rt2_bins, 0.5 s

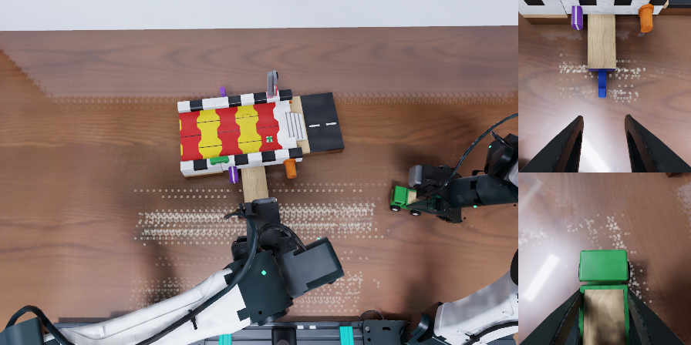R 279 -281 36, 12 60 -79, 97 -23 -2, 36. L 172 39 135, 51 6 -86, 12 -99 1, 40. Camera 54 30 794, 35 2 -93, 0 -100 -2

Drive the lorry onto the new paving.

0 139 131 187 128 128 132 168 128 128 128 128 128 128 143
